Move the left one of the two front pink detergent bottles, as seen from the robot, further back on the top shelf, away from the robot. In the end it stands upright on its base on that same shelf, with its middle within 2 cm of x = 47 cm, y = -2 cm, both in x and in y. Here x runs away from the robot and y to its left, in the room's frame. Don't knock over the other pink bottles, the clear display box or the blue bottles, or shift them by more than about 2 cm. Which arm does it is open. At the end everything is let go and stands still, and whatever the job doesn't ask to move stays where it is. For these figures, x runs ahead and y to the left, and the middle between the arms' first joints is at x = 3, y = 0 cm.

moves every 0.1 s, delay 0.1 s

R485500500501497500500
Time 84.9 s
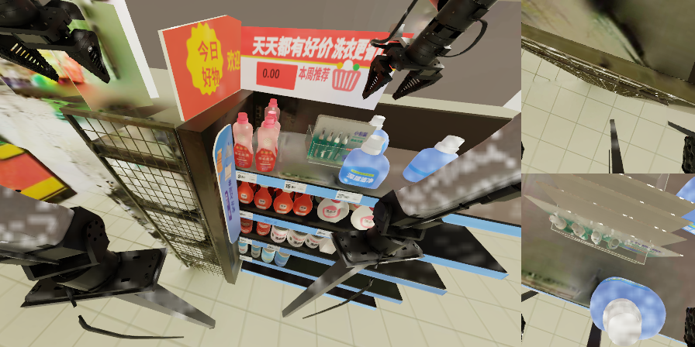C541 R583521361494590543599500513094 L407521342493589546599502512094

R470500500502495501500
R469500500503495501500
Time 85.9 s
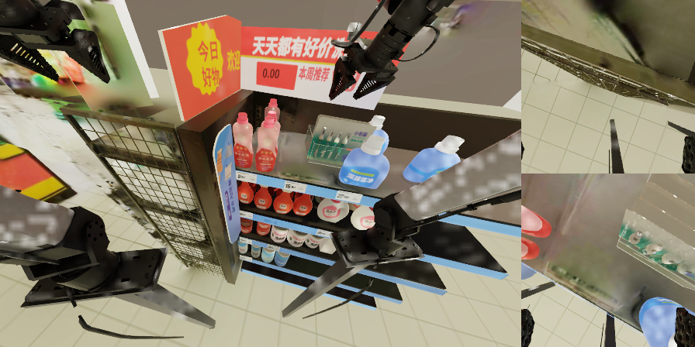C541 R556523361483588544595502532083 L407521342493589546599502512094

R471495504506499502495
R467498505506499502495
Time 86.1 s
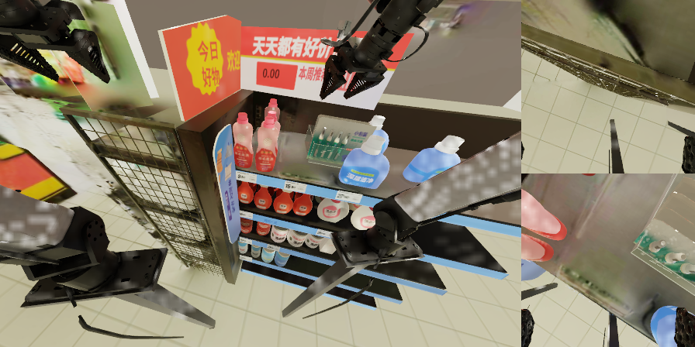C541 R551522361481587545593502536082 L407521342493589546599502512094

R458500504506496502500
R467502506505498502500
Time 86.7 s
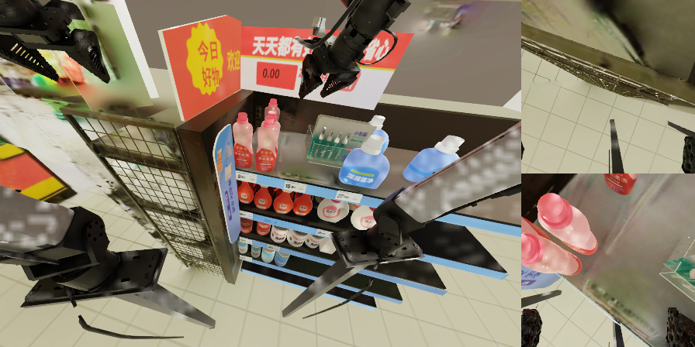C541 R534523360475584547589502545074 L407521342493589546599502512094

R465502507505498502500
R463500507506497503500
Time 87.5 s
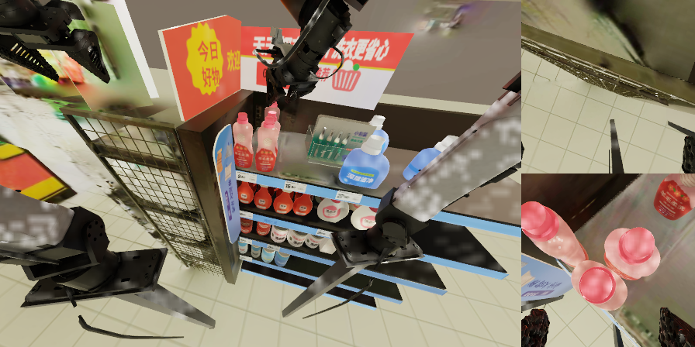C541 R512529360468582547583500556066 L407521342493589546599502512094

R466492508507497506500
R470490508507498506500
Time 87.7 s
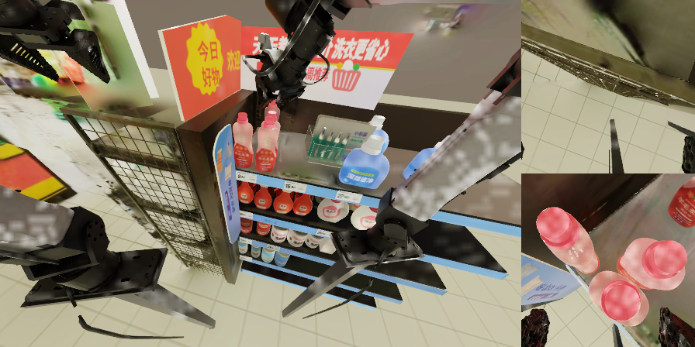C541 R506531360466582546581500559066 L407521342493589546599502512094

R472491507507498505500
R474492506506498504500
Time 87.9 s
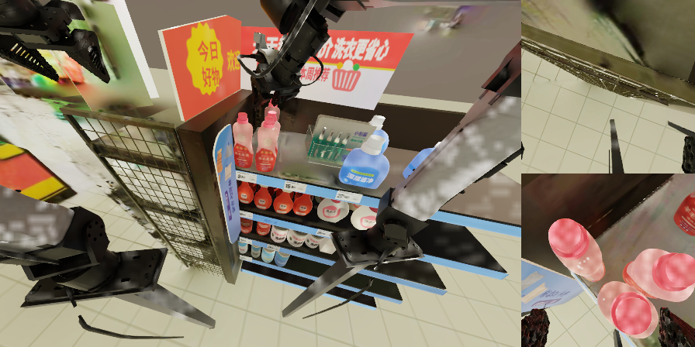C541 R503532361464581547580500560066 L407521342493589546599502512094

R478492506506499504500
R480491506506499504500
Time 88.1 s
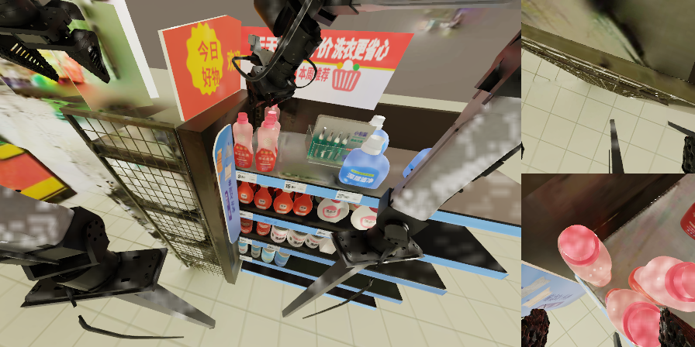C541 R500532361464580547579500562066 L407521342493589546599502512094

R481490506505499504500
R482492505505499504500
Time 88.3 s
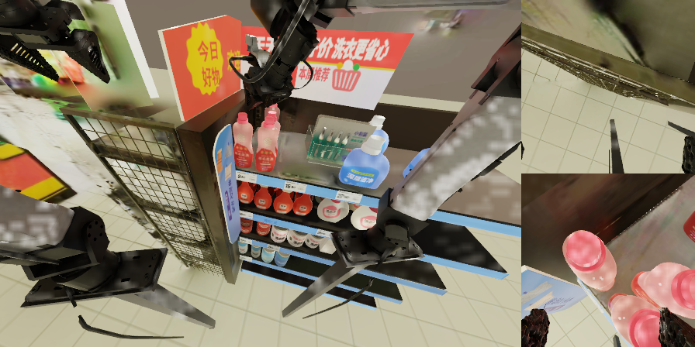C541 R499533361463580548578499562066 L407521342493589546599502512094

R482492505505499503500
R483492504505499503500
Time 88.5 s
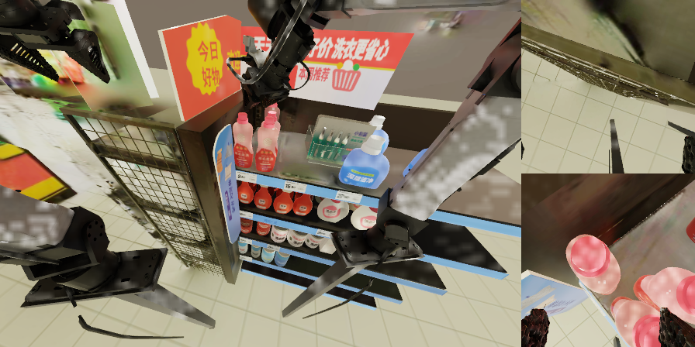C541 R497533361462579548578500563066 L407521342493589546599502512094

R486492504504499503500
R488490505504500503500
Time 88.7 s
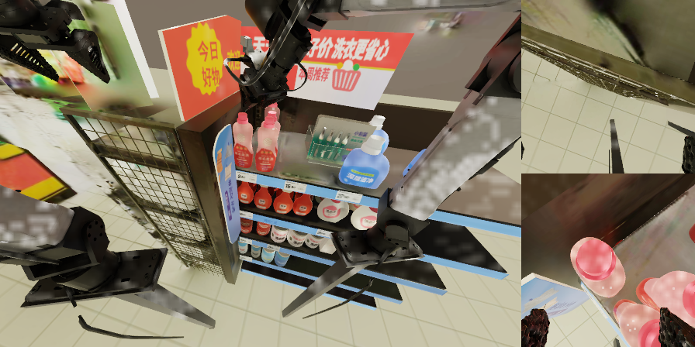C541 R496533361462579548577499563066 L407521342493589546599502512094

R490489504504500503500
R491489504504500503500
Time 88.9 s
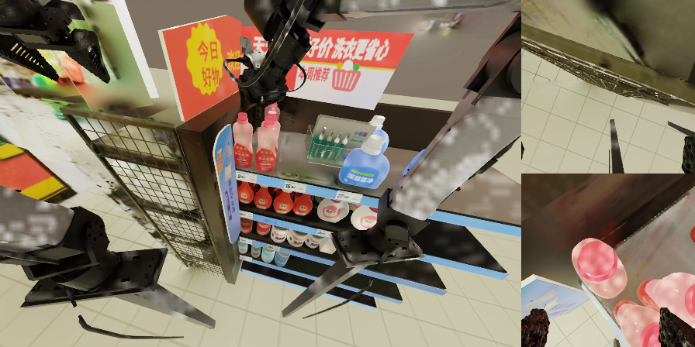C541 R496533361461579548577499563066 L407521342493589546599502512094

R491490504504500503500
R491490504504500503500
R492491503503500503500
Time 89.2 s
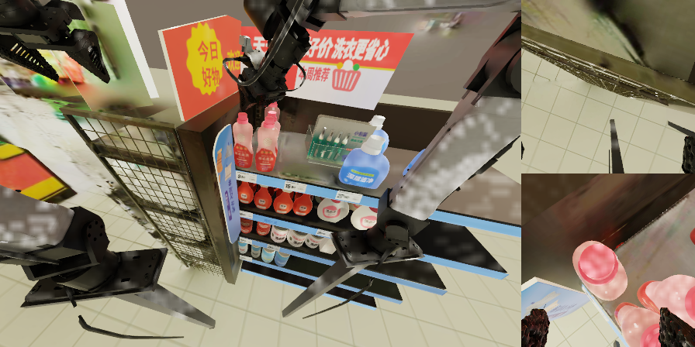C541 R495533361461578549577499563066 L407521342493589546599502512094

R495494502
R498497502
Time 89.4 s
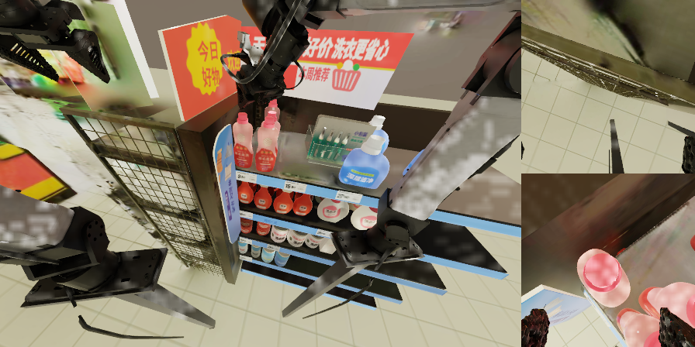C541 R494531362459577550577499564066 L407521342493589546599502512094

hold
hold
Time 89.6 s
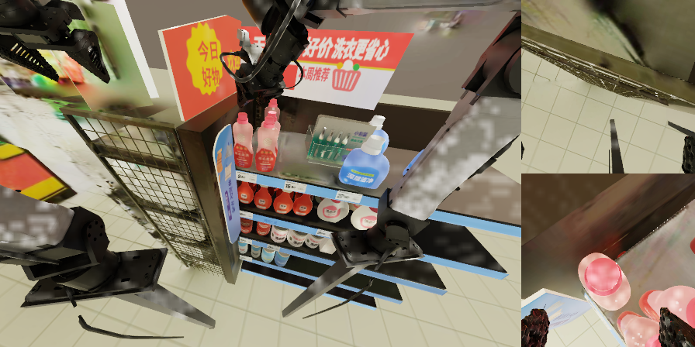C541 R493531362459576551577499563066 L407521342493589546599502512094

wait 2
R494508505
R489514509
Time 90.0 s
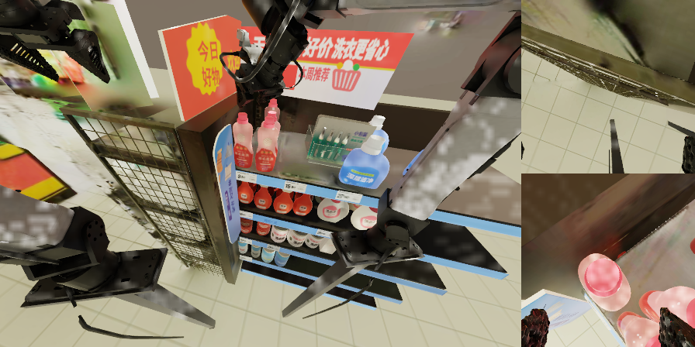C541 R493531362459576551577499563066 L407521342493589546599502512094

R488516510
R490516510
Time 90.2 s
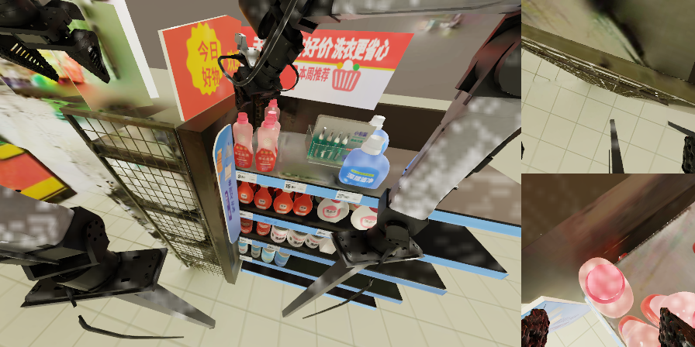C541 R491533364459576550577499563066 L407521342493589546599502512094

R492512509
R494511509
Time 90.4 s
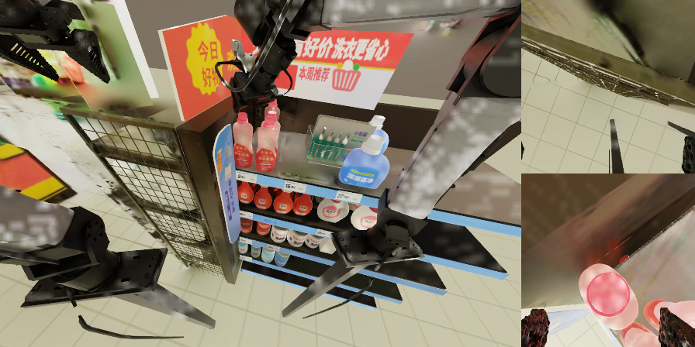C541 R489535365459576550577499563066 L407521342493589546599502512094

R496512508
R498513507
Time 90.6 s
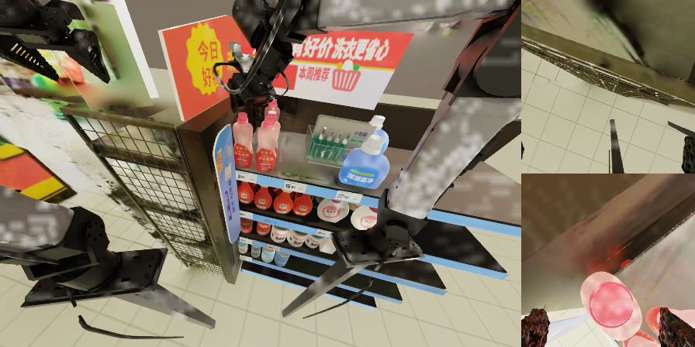C541 R488536366459575551577500563066 L407521342493589546599502512094

R499512507
R499512507
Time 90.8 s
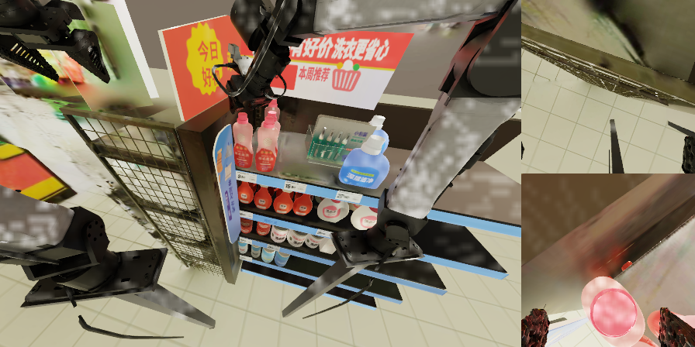C541 R487537367458575551577500563066 L407521342493589546599502512094

R500512505
R500511505
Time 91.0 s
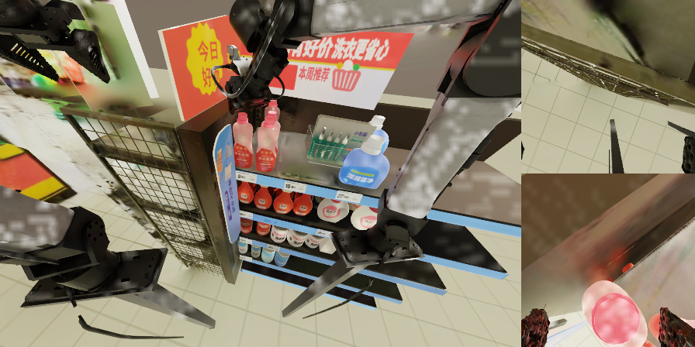C541 R486538367458575551577500563066 L407521342493589546599502512094

R501510505
R502509504499500499494
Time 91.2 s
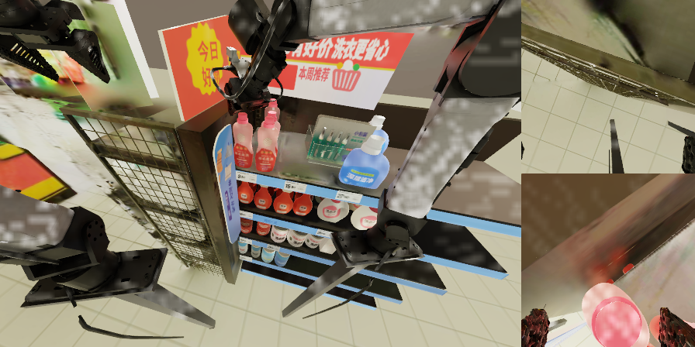C541 R485539368458575551577500563066 L407521342493589546599502512094

R503508503499500499494
R503507503499500499488
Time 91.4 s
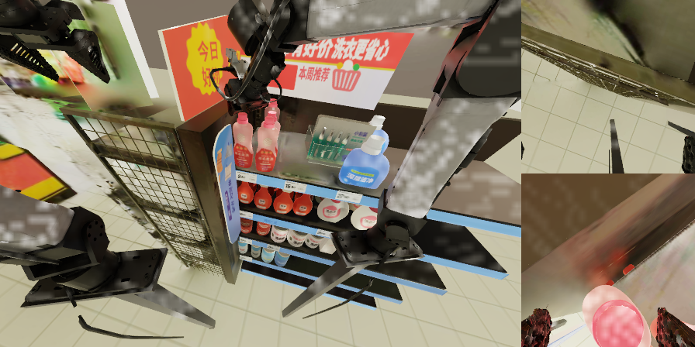C541 R485539368458575551577500563062 L407521342493589546599502512094

R504507503499500498488
R504507502498500498488
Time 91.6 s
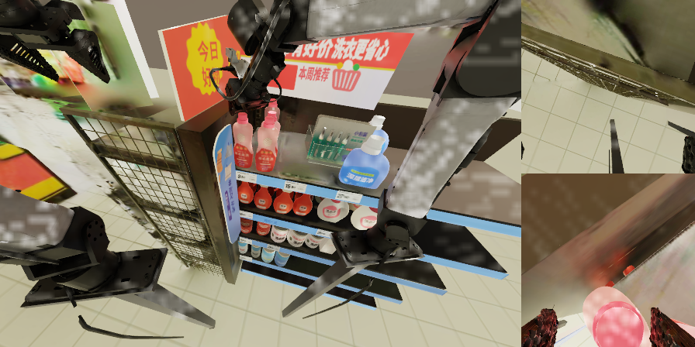C541 R485539368458575551577500563053 L407521342493589546599502512094

R504507502498500498488
R504506502499500498488
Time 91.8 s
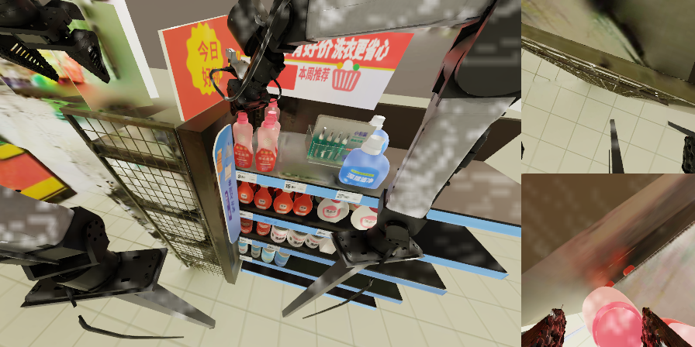C541 R485539368458575551577500563044 L407521342493589546599502512094

R503506500499499499488
R502505499498499499488
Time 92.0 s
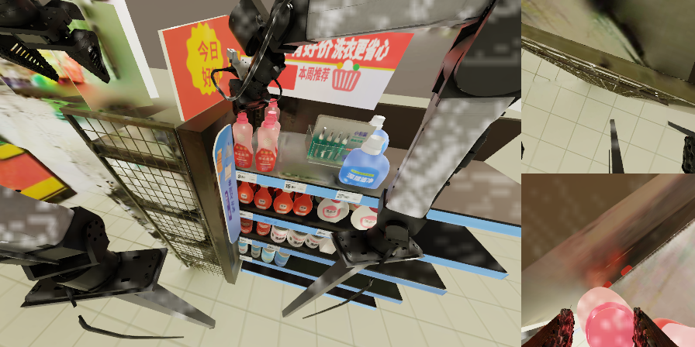C541 R486539369459575552578499563035 L407521342493589546599502512094

R501506498498499499488
R501506497498499499488
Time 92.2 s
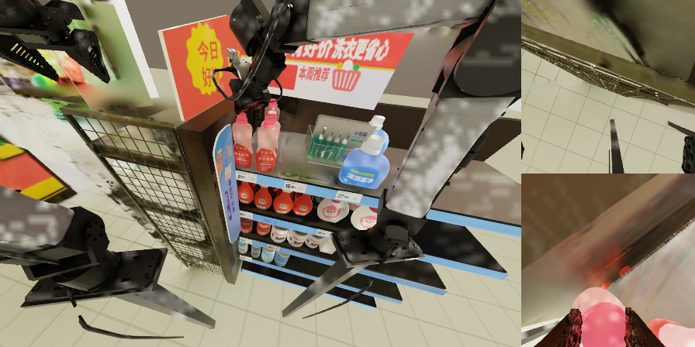C541 R486539370459575552578499563026 L407521342493589546599502512094

R501506496498499499488
R501506496498499498490
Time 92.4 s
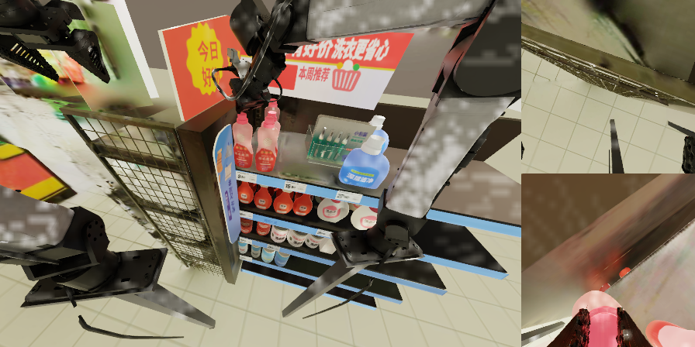C541 R486539370459574552578499563016 L407521342493589546599502512094

R502506496498499498492
R502506497498500498495
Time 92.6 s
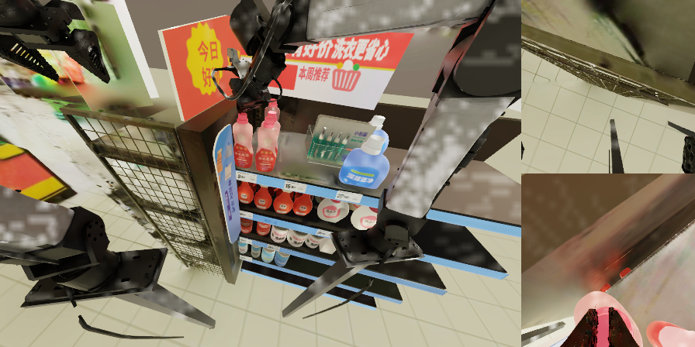C541 R486539370458574552578499563007 L407521342493589546599502512094

R503506497
R503506498
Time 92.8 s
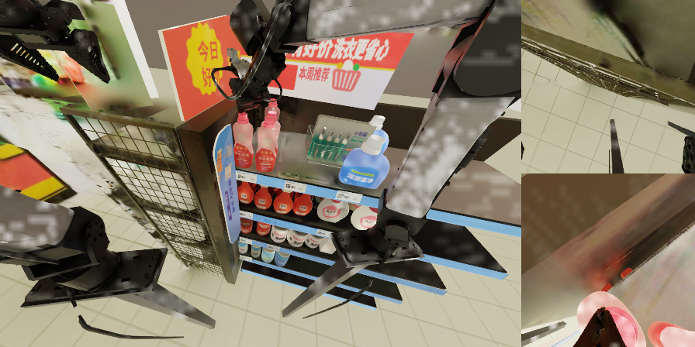C541 R485539370458574552577500563000 L407521342493589546599502512094

R504506498
R504506498
R503506498
R503506498
R503506498
R503505498
R503505499
R503505499
R502505499
R502504498
R502505498
R502504499
R502504499
R502504499
R502504499
R502504499
R502500499
R503495498
R503495498499500499540
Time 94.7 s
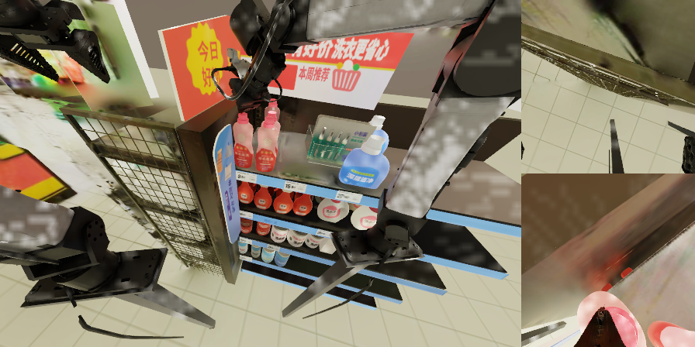C541 R485539370458574552577500563000 L407521342493589546599502512094

R503495498499500499540
R502496499499500499540
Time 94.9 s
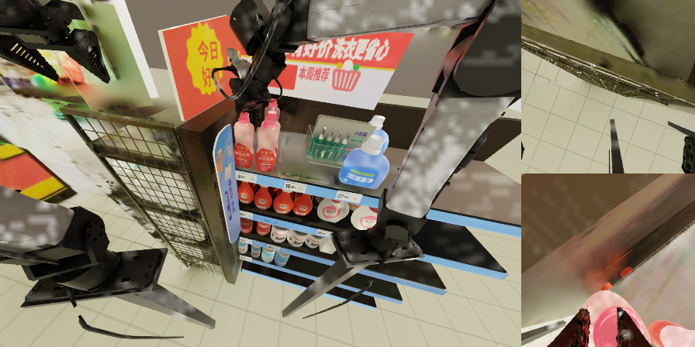C541 R486539370458575552577500563029 L407521342493589546599502512094

R502496498499500499522
R502496498499500499512
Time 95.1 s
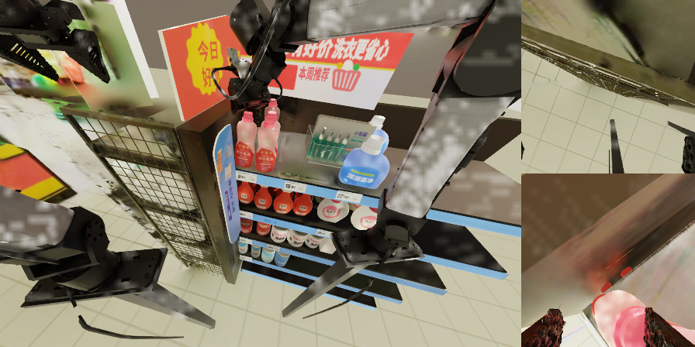C541 R486539369458575552577500563054 L407521342493589546599502512094

R501496499
R500496499
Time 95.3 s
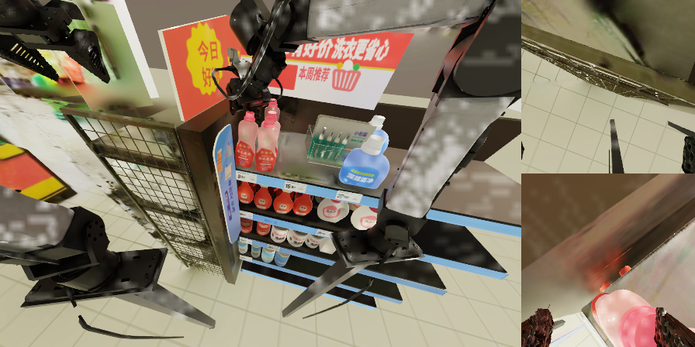C541 R486539370459575552578499563061 L407521342493589546599502512094

R499496499
R499495499
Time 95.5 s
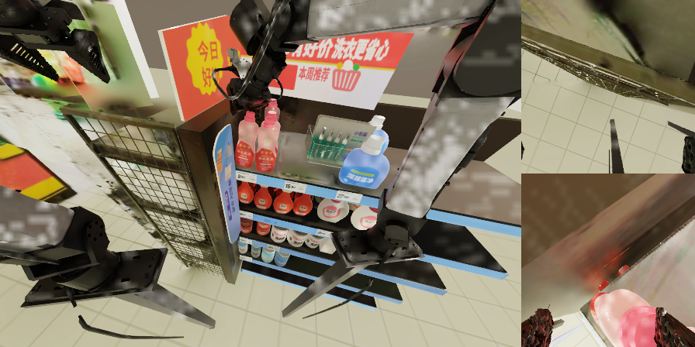C541 R486539370460575552578498563061 L407521342493589546599502512094

R499495499
R499496499
R498495499
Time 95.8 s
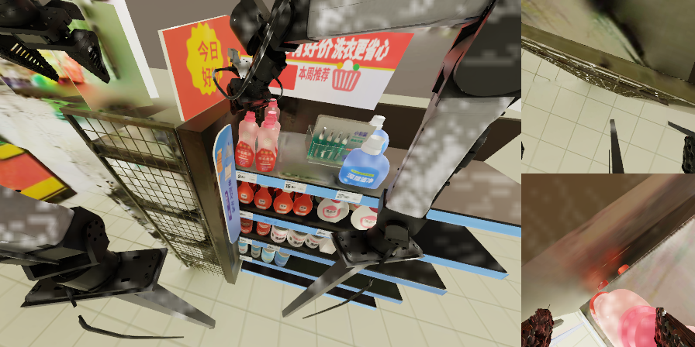C541 R487539370460575552578498563061 L407521342493589546599502512094

R498495499
R498495499
R498496499
R498495499
R498495499
R498495499
R498495499
R498495499
R498495499
R499495499
R497496498500499501494
R495497497500499501494
R493497497499499501488
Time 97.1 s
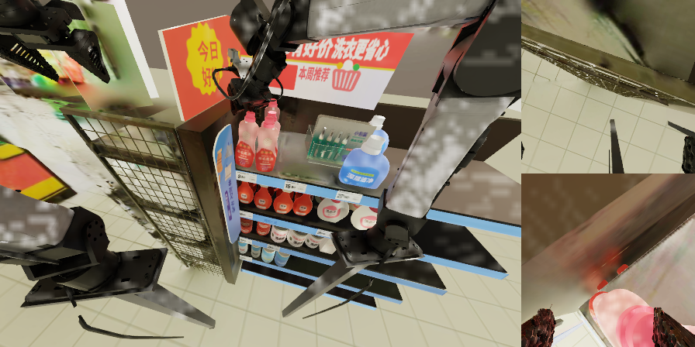C541 R487539370460575552578498563057 L407521342493589546599502512094

R492497496499499501488
R490497495499499501488
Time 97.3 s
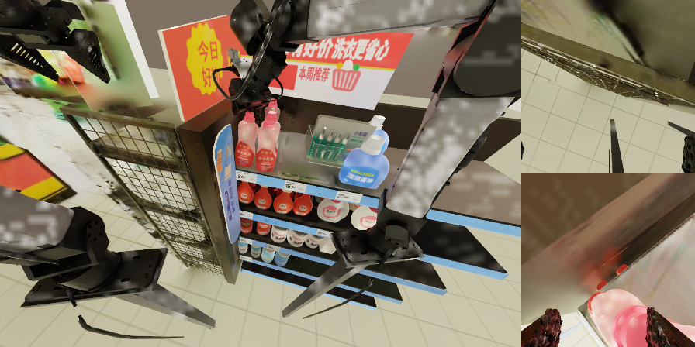C541 R487539370460575552578498562049 L407521342493589546599502512094

R490497494499499501488
R489497493499499501488
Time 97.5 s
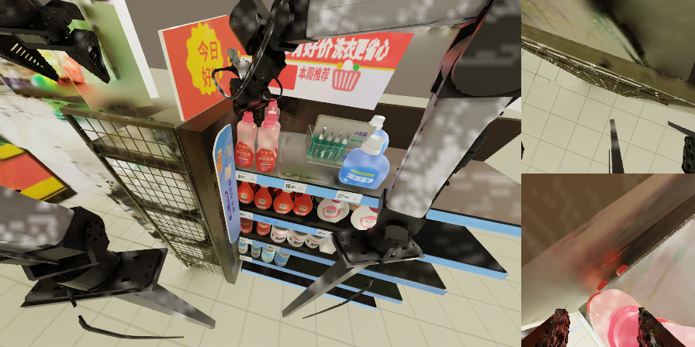C541 R486539370460575552578498563039 L407521342493589546599502512094

R490497493499499501492
R493493495
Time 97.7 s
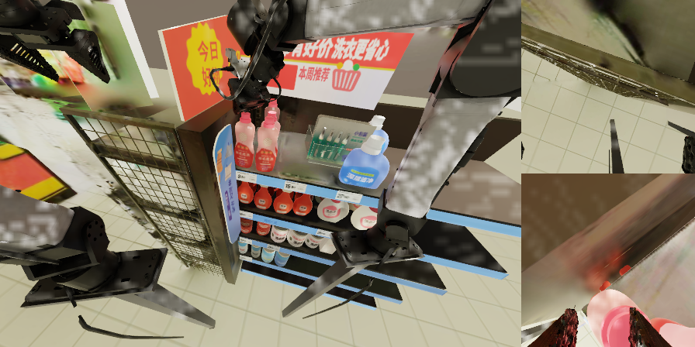C541 R485539369460575552577498563031 L407521342493589546599502512094

R495490497
R496484497
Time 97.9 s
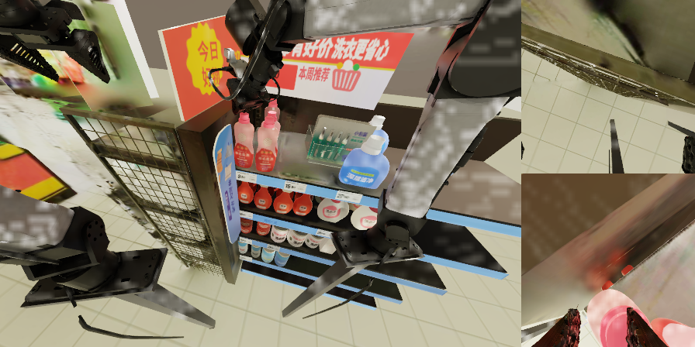C541 R485539368460576551577498563029 L407521342493589546599502512094

R495479498
R494479498501500503500
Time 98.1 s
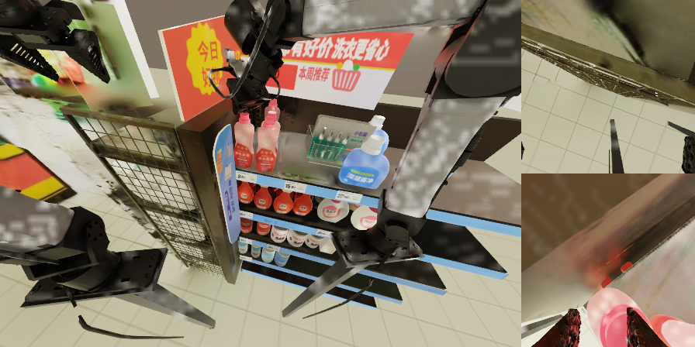C541 R485539368461577550577498563029 L407521342493589546599502512094

R493479499502500505500
R492479501503500506500
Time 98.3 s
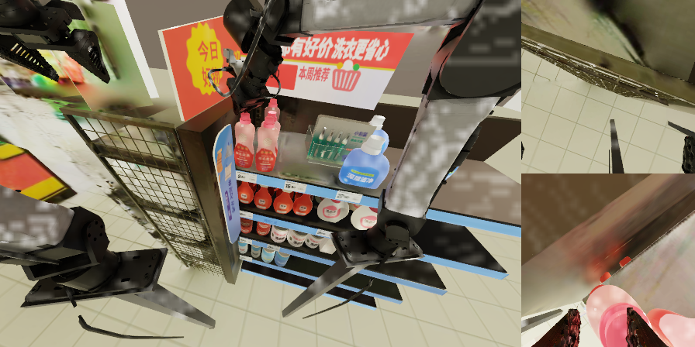C541 R486539368463579549577497563029 L407521342493589546599502512094

R491479501503500506500
R491480501503500506500
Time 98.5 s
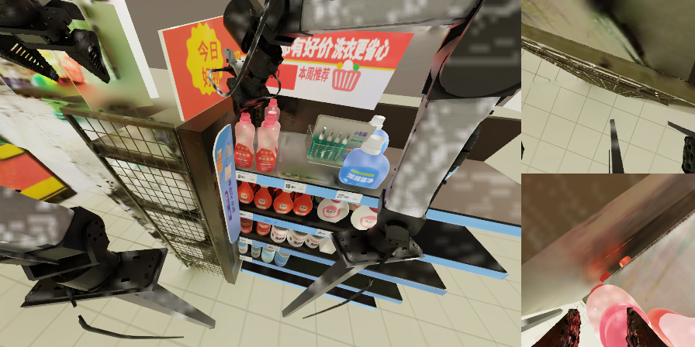C541 R486539368463579549577497563029 L407521342493589546599502512094

R491479501503500506500
R490480502504500506500
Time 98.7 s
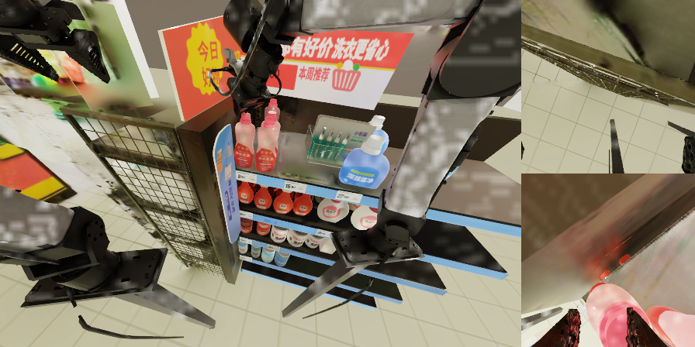C541 R486539367464580548578497563029 L407521342493589546599502512094

R490481503504500506500
R490481504505499507500
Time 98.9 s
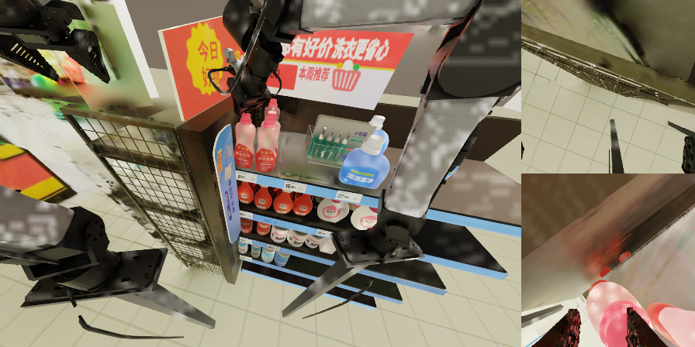C541 R486539367464580548578497563029 L407521342493589546599502512094

R491482505505500507500
R492482505505500507500
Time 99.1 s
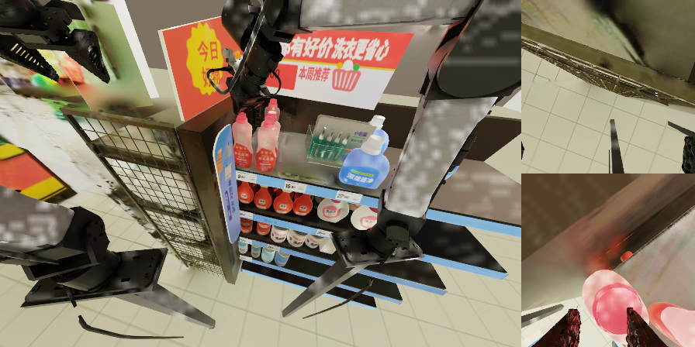C541 R486539366464580547578497563029 L407521342493589546599502512094

R492483505505500506500
R493484505504500506500
